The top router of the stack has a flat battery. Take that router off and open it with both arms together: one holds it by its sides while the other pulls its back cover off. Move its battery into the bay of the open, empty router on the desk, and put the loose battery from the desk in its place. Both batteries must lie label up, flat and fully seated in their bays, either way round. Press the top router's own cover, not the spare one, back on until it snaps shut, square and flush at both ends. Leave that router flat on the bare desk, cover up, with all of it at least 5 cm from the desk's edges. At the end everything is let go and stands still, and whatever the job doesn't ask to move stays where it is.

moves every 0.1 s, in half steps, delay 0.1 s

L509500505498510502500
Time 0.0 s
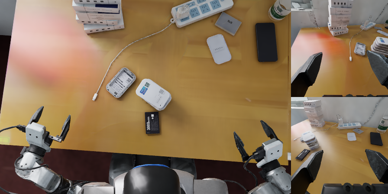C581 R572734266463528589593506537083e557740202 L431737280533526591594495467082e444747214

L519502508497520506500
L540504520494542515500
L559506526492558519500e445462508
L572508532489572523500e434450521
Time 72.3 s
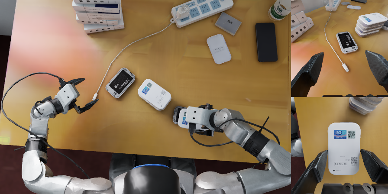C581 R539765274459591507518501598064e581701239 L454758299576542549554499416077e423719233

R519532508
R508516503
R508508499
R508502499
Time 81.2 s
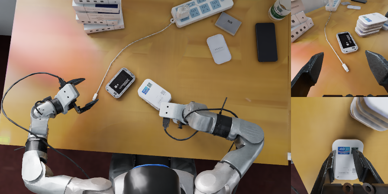C581 R526773277482598503518501598030e567716258 L454758299576542549554499416077e423719233

R511516487
R511516489
R506504497495504494500
R499490506495504494500
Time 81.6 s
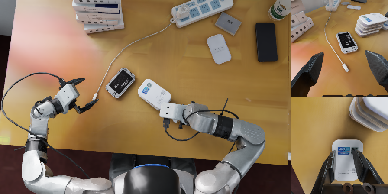C581 R526773277481598505517499598030e567715257 L454758299576542549554499416077e423719233

R498482502496502496500
R500476500
R498484496
R500490498
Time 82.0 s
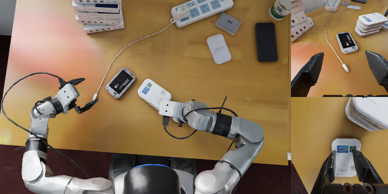C581 R526771279483599505519499598030e566715259 L454758299576542549554499416077e423719233

R500496498
hold
hold
hold
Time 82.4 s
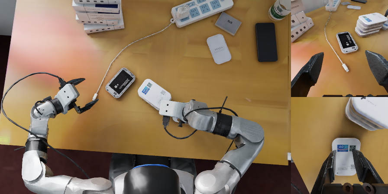C581 R526771278484599504519499598030e566714259 L454758299576542549554499416077e423719233

R498484498498502502540
R500470500498500502540
R530456495502500514533
R561452489505500528513
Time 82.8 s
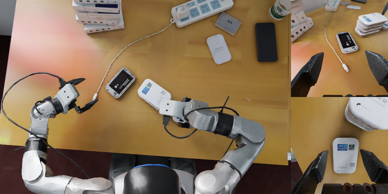C581 R527767278482598504519500598067e568711257 L454758299576542549554499416077e423719233

R581454485509498541500
R571456488512492551500
R570456496516490553500
R571456502518492552500
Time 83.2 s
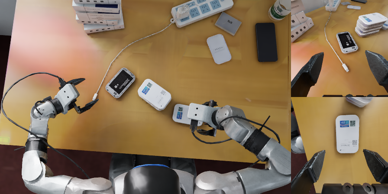C581 R543761274462593505521504598074e581698239 L454758299576542549554499416077e423719233

R563460505517494544500
R557466506514498539500
R544478501509500525500
R536486500506502515500
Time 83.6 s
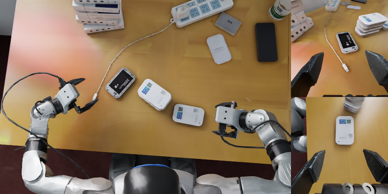C581 R553756273440579509517501599074e582692231 L454758299576542549554499416077e423719233

R520494498503502508500
R514500498
R508504497
R508504497496506500500
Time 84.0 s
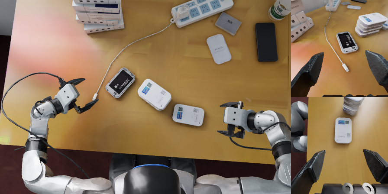C581 R555754274436576511516499599074e582692231 L454758299576542549554499416077e423719233

R508504497496506500500
R508504497496506500500
R508504497
R506504499
